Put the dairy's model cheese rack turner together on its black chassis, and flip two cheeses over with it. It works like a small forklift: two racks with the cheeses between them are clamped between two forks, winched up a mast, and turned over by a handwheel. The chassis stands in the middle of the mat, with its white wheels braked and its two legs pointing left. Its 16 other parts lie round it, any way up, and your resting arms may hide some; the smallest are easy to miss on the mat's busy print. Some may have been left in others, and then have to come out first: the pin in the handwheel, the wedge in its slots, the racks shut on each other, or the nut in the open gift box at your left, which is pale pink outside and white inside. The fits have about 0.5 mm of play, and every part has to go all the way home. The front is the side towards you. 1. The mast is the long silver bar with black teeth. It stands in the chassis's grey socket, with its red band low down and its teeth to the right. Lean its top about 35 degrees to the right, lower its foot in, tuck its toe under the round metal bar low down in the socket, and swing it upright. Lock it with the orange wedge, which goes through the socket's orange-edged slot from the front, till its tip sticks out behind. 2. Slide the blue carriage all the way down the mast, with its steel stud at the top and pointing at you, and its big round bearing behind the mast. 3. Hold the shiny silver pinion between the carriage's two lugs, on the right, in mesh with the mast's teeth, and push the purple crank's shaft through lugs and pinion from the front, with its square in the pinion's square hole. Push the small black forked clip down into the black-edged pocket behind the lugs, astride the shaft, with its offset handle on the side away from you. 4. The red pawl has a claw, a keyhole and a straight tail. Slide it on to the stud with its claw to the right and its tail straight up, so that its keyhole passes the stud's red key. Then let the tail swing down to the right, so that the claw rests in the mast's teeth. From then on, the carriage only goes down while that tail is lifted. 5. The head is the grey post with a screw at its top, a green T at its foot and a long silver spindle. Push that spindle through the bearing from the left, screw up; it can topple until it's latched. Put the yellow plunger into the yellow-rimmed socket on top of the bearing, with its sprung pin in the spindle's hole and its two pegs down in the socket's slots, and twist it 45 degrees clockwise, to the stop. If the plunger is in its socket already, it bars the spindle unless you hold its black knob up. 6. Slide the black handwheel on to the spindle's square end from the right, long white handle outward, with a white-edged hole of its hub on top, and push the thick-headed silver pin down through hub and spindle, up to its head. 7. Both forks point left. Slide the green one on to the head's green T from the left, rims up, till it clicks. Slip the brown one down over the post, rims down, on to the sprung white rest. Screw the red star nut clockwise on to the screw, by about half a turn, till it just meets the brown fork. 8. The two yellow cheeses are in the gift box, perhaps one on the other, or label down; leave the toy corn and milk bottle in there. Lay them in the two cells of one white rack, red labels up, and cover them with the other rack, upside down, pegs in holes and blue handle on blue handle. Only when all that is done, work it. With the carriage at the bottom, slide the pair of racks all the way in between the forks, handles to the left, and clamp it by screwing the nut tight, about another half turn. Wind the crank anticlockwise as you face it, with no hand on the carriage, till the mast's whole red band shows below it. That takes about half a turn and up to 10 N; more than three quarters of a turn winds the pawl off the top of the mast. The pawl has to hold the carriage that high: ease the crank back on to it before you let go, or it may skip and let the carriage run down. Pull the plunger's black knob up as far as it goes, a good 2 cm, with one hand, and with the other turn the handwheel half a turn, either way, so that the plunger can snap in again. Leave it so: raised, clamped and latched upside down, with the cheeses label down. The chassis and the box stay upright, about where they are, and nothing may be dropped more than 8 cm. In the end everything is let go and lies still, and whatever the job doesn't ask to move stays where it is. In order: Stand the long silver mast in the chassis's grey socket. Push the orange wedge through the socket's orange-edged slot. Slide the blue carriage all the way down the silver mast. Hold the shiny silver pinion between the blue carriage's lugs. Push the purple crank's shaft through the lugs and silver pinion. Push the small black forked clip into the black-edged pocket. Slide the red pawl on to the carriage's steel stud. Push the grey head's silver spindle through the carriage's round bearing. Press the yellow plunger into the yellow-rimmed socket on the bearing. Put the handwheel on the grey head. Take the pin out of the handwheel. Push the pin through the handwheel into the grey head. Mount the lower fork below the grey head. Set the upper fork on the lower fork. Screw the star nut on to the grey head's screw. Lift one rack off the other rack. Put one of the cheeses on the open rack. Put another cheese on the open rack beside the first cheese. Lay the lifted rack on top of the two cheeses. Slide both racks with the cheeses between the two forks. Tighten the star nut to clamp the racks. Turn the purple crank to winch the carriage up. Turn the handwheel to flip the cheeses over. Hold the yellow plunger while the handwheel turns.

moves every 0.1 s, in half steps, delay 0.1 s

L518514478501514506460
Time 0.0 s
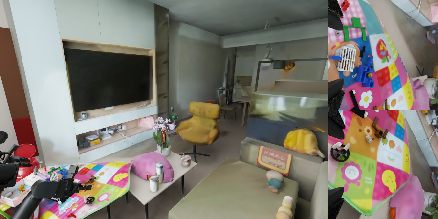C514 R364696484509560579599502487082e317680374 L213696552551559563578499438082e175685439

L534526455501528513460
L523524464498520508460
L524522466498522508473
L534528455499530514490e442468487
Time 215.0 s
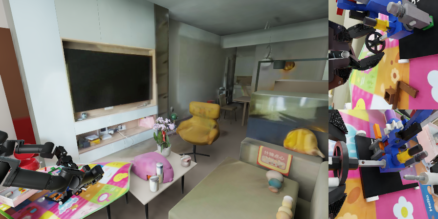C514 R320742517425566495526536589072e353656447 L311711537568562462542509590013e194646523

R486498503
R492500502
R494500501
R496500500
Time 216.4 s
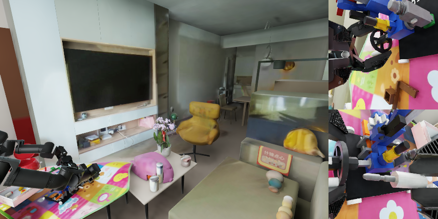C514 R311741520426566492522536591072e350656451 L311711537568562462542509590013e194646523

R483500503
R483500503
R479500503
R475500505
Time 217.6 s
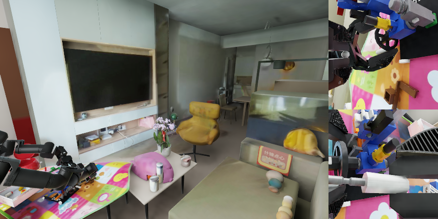C514 R305741522426566492522536591072e348657452 L311711537568562462542509590013e194646523

R494500501
R490500503
R490500503
R494502501
R494500501
R494500501
R494500501
R494500501
R494500501
R496500500
R496500500
R496500500
R496500500
R496500500
R496500500
R496500500
R496500500499498498514
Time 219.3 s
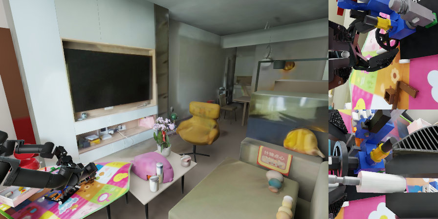C514 R304741522426566492522536591072e348657452 L311711537568562462542509590013e194646523

R496500500499498498511
R496500500500500500510
R503502501500500500506
R504502500
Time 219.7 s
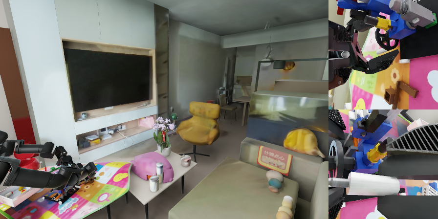C514 R303742522426566491521536591082e347657452 L311711537568562462542509590013e194646523

hold
hold
hold
R517484502
R534470504
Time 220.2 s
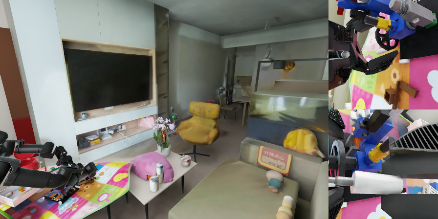C514 R304741522426566490521537591083e348656452 L311711537568562462542509590013e194646523

R546456508
R543450508
R525466507
R507488505
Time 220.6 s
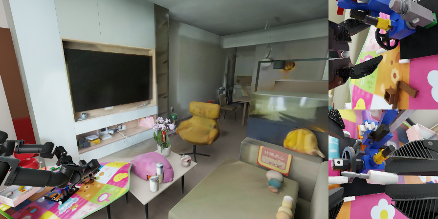C514 R312733523426567491521536591083e352653452 L311711537568562462542509590013e194646523

hold
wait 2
L493490504491488505490
L484478509483474510490
L483470510479470512490
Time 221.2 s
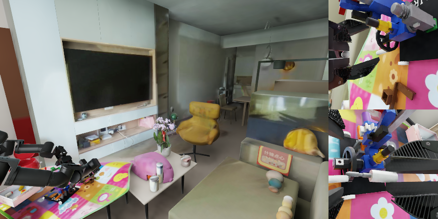C514 R312733523426567491521536591083e352652452 L309709538569563464533516593013e193645523

L483470510479472512490
L484470509481472511490
L484468512481470511490
L484468509478470510490
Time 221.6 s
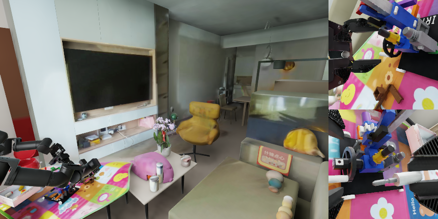C514 R312733523426566491521536591083e352652452 L305704540571564470510533594013e189643523

L484470509478470510490
L486476508479472512490
L488478507479472512490
L495482507476470511490
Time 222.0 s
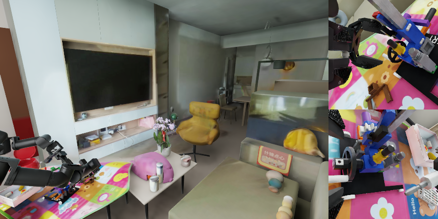C514 R312733523426566491521536591083e352652451 L302699542571567476486546588012e188642523

L498484505476470511490
R500484512513510499460 L500488504478472510490
R499468526525520500460 L502486503478472510490
R500460528528522500460 L500488504476470511490
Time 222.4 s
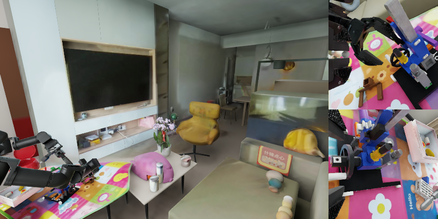C514 R313730526426567503529528592065e356652446 L301696544569570481463557574012e190644523

R492458530531520501462 L500488504476470511490
R493458529531520501479 L500492504476472511490
R495458528529520502489 L502492503476472511490
R492458527529520502500 L499498503477470513490
